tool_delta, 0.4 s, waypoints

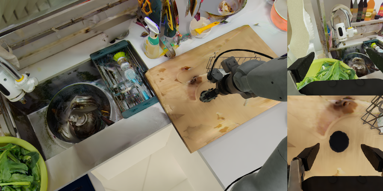R 268 901 417, -13 97 23, 86 0 51, 87. L -427 652 64, -23 29 93, 97 -2 25, 100. Camera 971, 0 91 42, 100 0 0

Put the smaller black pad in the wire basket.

R501499524501500499460
